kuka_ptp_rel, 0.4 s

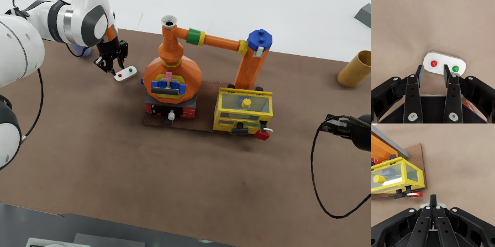R joints 41 -40 -30 -152 -22 147 36, 465 -294 232, 48 24 -84, -8 -95 -31, 0. L joints -13 28 6 -93 -3 121 -62, 679 364 54, 0 0 -100, 87 -50 0, 39. Camera 140 4 763, 45 8 -89, 19 -98 1

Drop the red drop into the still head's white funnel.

L: PTP_REL {A1 0.07, A2 0.61, A3 -0.12, A4 -0.14, A5 -0.03, A6 0.75, A7 -0.01}
L: GRIP(39.6)
